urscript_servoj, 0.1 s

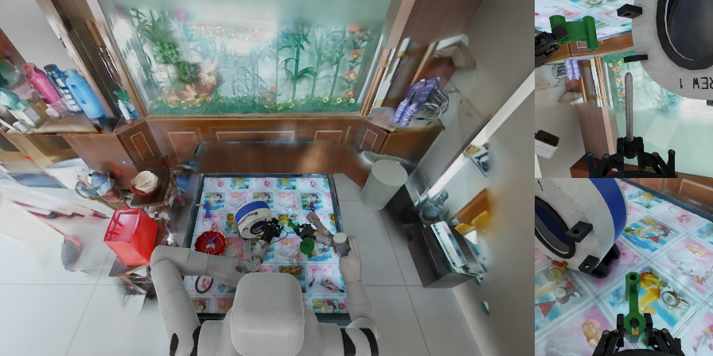R joints 17 25 -10 -84 5 27 51, 533 -144 91, 54 68 -49, 78 -62 0, 24. L joints -81 33 105 -121 99 3 -69, 480 -19 252, 91 -36 -22, 39 92 11, 15. Camera -72 14 1237, 64 0 -77, 2 -100 1
servoj([0.2905, 0.4322, -0.1832, -1.4674, 0.0934, 0.4646, 0.8815]) # right
rq_move(168) # right
servoj([-1.4086, 0.5831, 1.8336, -2.1190, 1.7198, 0.0448, -1.1963]) # left
rq_move(202) # left

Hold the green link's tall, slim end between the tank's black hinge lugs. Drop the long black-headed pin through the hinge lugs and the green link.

servoj([0.3060, 0.4532, -0.2325, -1.5176, 0.0930, 0.4718, 0.9571]) # right
rq_move(255) # right
servoj([-1.3470, 0.5223, 1.8396, -1.9942, 1.8386, 0.1641, -1.2200]) # left
rq_move(255) # left
